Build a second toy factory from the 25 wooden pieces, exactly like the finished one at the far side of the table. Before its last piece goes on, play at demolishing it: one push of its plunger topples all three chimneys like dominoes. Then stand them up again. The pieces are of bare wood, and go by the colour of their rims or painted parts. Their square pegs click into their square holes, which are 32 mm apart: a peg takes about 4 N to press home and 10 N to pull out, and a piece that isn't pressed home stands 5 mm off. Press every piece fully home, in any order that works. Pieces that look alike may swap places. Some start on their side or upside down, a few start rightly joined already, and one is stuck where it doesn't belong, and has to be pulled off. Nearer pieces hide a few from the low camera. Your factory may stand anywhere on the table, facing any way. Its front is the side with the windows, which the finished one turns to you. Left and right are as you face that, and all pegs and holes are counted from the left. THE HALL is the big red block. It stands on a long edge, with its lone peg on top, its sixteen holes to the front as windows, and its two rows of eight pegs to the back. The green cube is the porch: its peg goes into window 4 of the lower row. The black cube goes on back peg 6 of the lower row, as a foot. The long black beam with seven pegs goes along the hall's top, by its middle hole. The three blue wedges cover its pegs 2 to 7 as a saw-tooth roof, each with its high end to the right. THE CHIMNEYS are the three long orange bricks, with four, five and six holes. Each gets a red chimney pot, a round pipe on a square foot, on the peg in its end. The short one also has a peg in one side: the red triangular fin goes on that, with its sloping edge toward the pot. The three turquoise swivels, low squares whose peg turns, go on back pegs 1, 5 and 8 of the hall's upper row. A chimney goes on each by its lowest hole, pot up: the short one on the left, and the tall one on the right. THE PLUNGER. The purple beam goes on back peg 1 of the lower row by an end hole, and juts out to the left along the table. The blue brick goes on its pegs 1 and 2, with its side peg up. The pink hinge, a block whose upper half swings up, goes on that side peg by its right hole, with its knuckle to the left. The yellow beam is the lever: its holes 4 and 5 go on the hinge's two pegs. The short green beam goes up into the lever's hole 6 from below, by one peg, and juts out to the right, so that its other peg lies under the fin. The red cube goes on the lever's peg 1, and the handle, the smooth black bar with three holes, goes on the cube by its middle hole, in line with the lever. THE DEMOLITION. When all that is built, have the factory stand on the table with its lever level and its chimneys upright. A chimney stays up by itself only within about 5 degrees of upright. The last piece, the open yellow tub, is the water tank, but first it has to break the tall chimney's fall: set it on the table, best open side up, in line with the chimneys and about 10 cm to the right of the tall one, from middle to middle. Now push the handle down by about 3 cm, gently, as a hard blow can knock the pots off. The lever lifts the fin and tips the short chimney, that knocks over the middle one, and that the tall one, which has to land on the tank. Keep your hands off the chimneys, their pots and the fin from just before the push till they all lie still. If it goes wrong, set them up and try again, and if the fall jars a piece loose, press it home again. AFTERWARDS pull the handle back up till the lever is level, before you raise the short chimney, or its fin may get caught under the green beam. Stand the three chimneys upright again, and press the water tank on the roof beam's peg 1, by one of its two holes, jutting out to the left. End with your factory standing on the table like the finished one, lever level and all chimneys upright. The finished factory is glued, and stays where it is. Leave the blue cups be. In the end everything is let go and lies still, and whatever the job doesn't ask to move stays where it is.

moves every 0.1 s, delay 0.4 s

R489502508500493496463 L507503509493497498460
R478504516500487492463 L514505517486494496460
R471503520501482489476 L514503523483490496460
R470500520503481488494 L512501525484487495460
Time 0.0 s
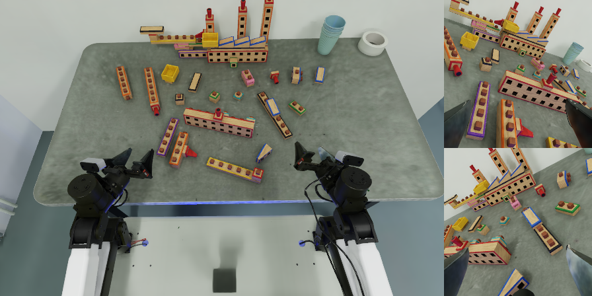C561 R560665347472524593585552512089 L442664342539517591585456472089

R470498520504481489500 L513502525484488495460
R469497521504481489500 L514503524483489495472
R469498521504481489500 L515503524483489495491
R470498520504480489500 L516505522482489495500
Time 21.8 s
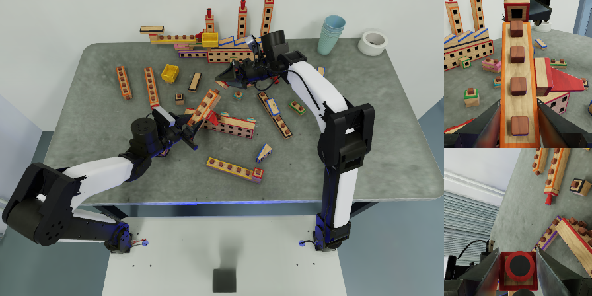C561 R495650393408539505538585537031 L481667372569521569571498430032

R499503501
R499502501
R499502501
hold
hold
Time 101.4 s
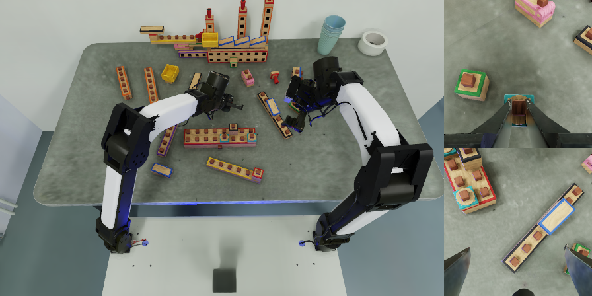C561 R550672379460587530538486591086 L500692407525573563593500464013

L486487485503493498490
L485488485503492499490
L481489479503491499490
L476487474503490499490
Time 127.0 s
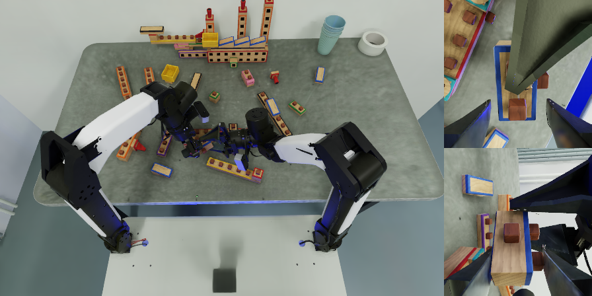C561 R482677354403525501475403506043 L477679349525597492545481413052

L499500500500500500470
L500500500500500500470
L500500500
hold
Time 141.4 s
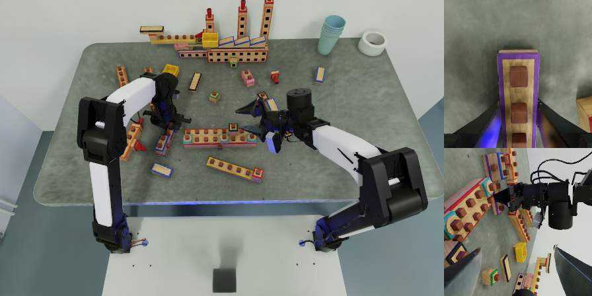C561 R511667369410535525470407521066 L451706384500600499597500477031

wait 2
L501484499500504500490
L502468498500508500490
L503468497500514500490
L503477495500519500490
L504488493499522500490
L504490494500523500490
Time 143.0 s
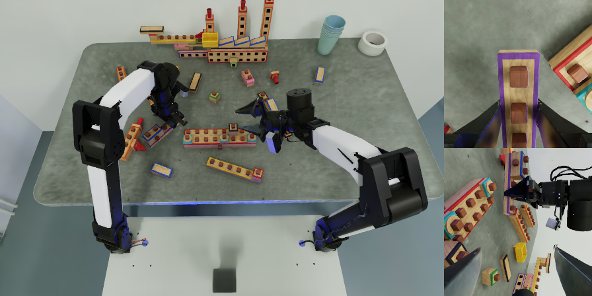C561 R511667369410535525470407521066 L453694382500600499573499432031

L504490496501522500490
L504490496501523500490
L504491496500523500490
L504492495500523501490
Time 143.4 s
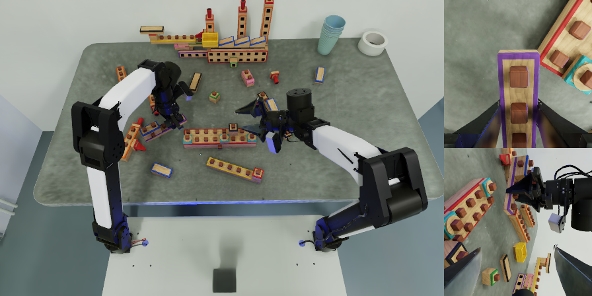C561 R511667369410535525470407521066 L455692381500600499552499414032

L504495495500523501490
L503498495500523500490
L503501496500515500490
L503503497500507500490
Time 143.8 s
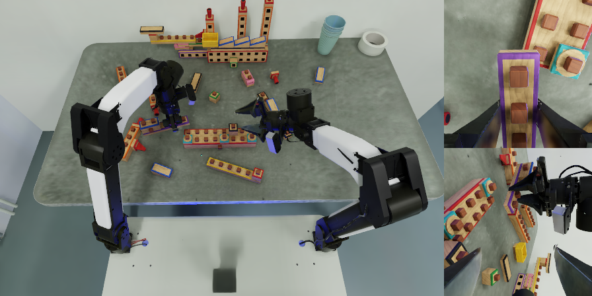C561 R511667369410535525470407521066 L456689380500600499526499403031

L503503498
L503504498
L503504498
L503505498
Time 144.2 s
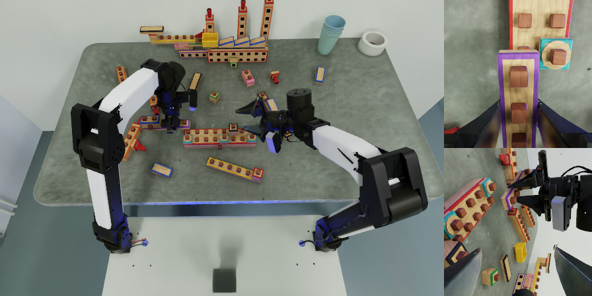C561 R511667369410535525470407521066 L457689379500600499504499400032

L503505498
L503505498
L502503499
hold
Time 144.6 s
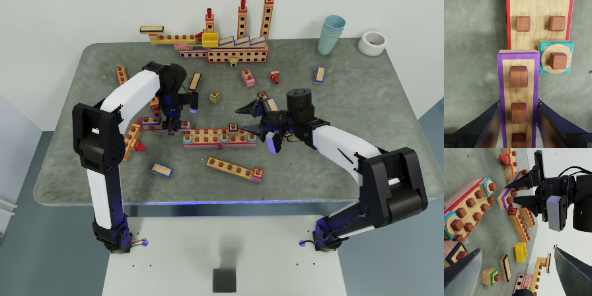C561 R511667369410535525470407521066 L458691378500600499503499400031

hold
hold
hold
L498500499
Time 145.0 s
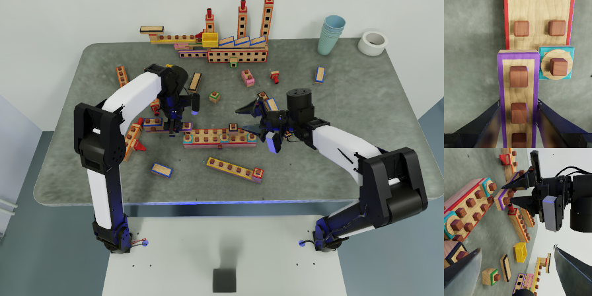C561 R511667369410535525470407521066 L459693378500600499502499400032

L496500500
L496500501
L495500501
L497500500
L499501499
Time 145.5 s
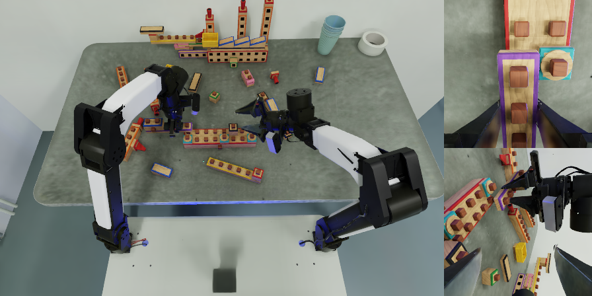C561 R511667369410535525470407521066 L459693378500600499503499400032

L501502498
L501502498
L501501499
L502500499501500501490
L502500499
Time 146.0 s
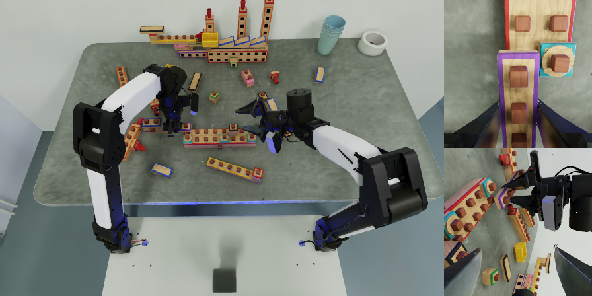C561 R511667369410535525470407521066 L458693378500600499503499400032

L501500498
L501500499
L501500499
hold
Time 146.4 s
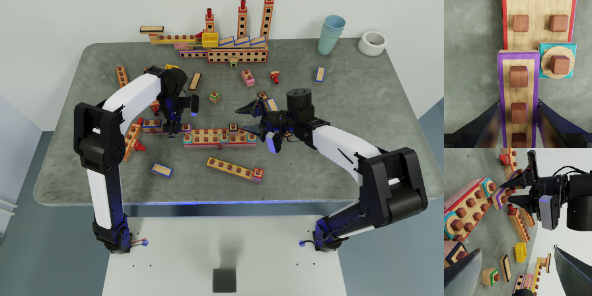C561 R511667369410535525470407521066 L458694378499600499503499400032

hold
L500498499
hold
L499499500
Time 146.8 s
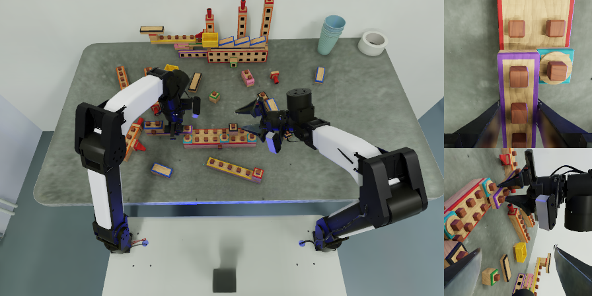C561 R511667369410535525470407521066 L459695377499600499503499400032

L499501500
L500502500
L500503500
L500504500
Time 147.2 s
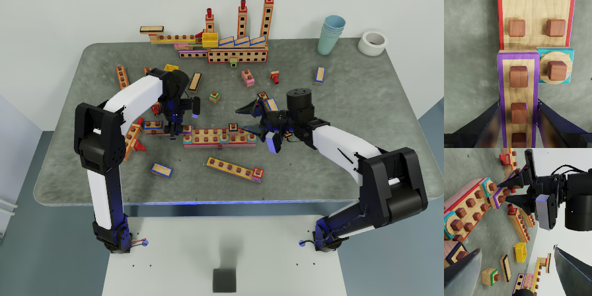C561 R511667369410535525470407521066 L459695377499600499503499400032

L500505500
L501504499
L501504499
L500504499499500501490
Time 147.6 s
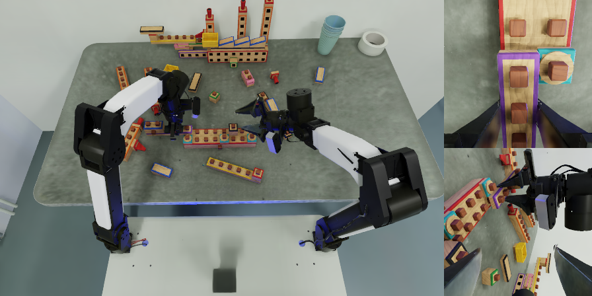C561 R511667369410535525470407521066 L459696377499600500503500400032

L499505499498500502490
L498506498498500503490
L497507497498500503490
L498508497498500502490
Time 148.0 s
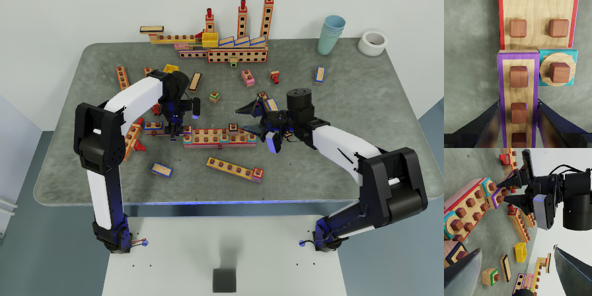C561 R511667369410535525470407521066 L459696377499600500503500400032

L498509497498500502490
L497510497497500503490
L496512496497500504490
L495513495496500504490
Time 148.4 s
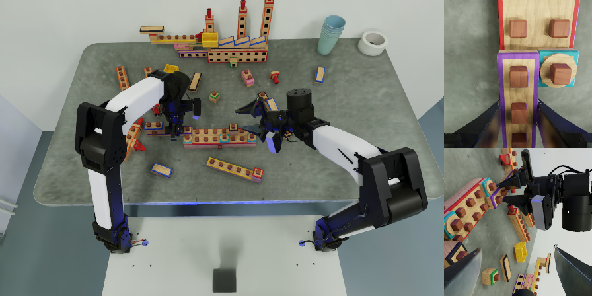C561 R511667369410535525470407521066 L459697377497600499503500400032

L495512494496500505490
L495513493496501505490
L494514492496501505490
L500500500500500500490
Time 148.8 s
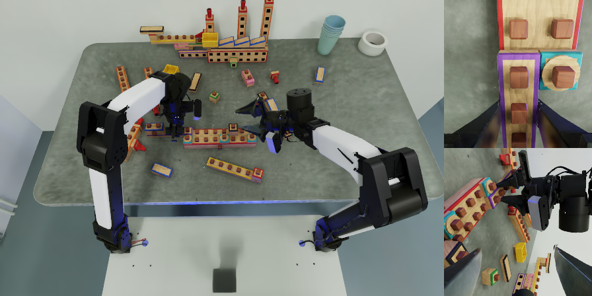C561 R511667369410535525470407521066 L458698377496600499504499400032

hold
L500502499
L500502499
L500502499499500501524
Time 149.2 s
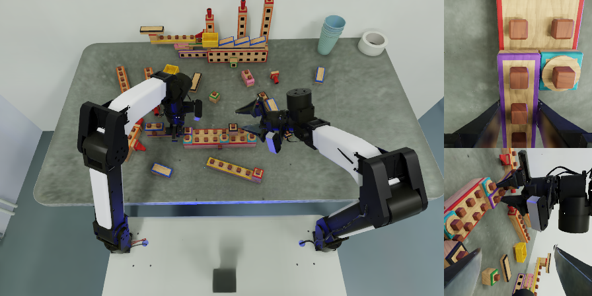C561 R511667369410535525470407521066 L458698377495600499503499400032

L500502499499500501524
L499502499500500500520
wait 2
L502498501
L501498501
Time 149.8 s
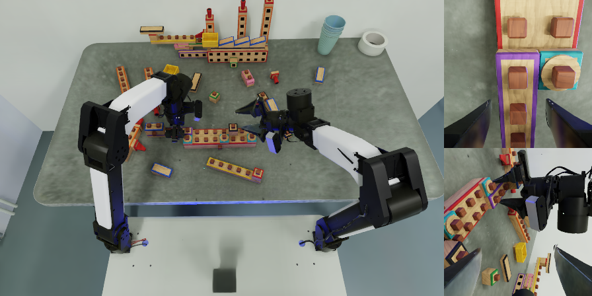C561 R511667369410535525470407521066 L458699377494600498503499400052

L502482502500499499500
L504465504501498498500
L510461509502491495500
L514465513502486492500
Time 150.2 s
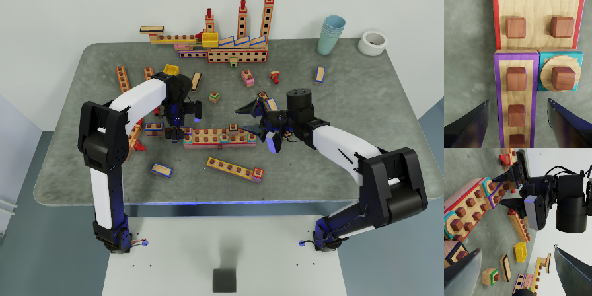C561 R511667369410535525470407521066 L458699377494600499503499400054

L517478518503482490500
L518488519502481490500
L518496521503480490500
L518500522504480489500
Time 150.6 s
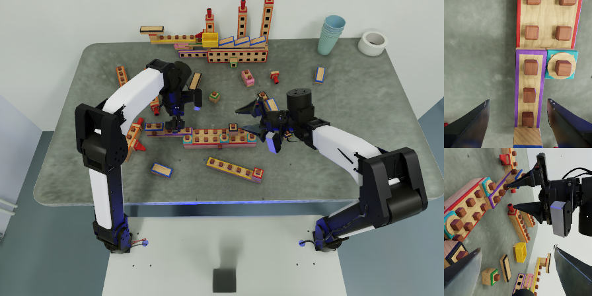C561 R511667369410535525470407521066 L461687381498600503508503400054

L519503524504480489500
L520503527505480489500
L519504527505480489500
L520505527506480489500
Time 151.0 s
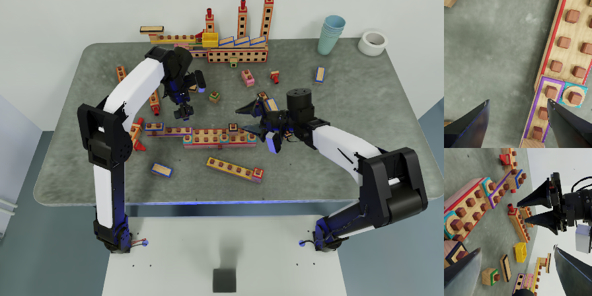C561 R511667369410535525470407521066 L467681388509599509531506405054

L520507527506480488500
L520509528506480488500
L520515527505481489500
L518517525505482490500
